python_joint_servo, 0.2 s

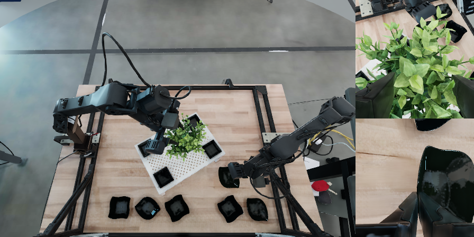R joints 32 66 39 -40 -1 -66, -136 -248 93, -23 34 -91, -11 92 37, 2. L joints -3 105 125 -69 9 12, -45 14 348, -18 -65 -74, -95 30 -3, 52. Camera -256 12 930, 43 0 -91, 0 -100 -1
right.servo_j([0.565, 1.146, 0.686, -0.699, -0.016, -1.153])
right.gripper.move(0.002)
left.servo_j([-0.044, 1.829, 2.178, -1.205, 0.159, 0.217])
left.gripper.move(0.052)

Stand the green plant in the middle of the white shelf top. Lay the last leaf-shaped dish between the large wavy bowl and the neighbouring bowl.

right.servo_j([0.546, 1.363, 0.827, -0.588, -0.105, -1.332])
right.gripper.move(0.000)
left.gripper.move(0.012)
